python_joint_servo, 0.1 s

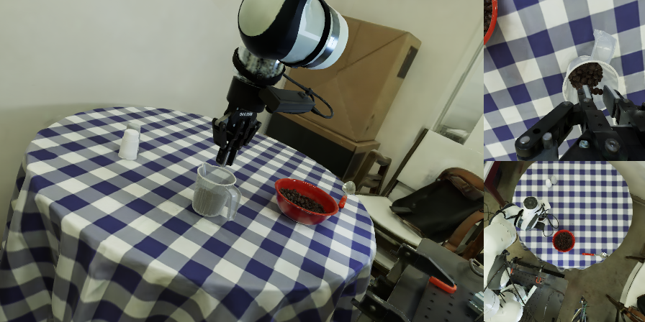R joints 15 28 -13 -126 16 154 -12, 556 8 126, 1 3 -100, -1 100 3, 18. Camera 201 504 375, 50 -78 -37, -74 -61 29
arm.servo_j([0.255, 0.494, -0.226, -2.200, 0.282, 2.691, -0.206])
arm.gripper.move(0.018)

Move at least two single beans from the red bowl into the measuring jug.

arm.servo_j([0.275, 0.521, -0.241, -2.160, 0.243, 2.665, -0.151])
arm.gripper.move(0.000)
